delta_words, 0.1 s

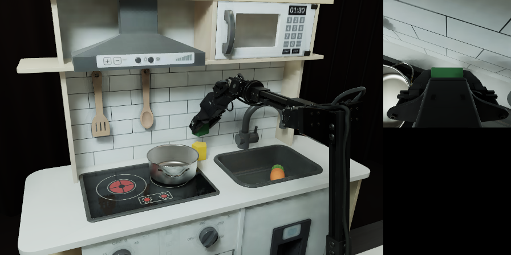R 31 289 768, -43 78 46, 74 0 68, 38. Camera 497, 1 36 93, 100 -2 0

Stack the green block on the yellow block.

R right 1 down 6 away 1 tipaway 0 close 38
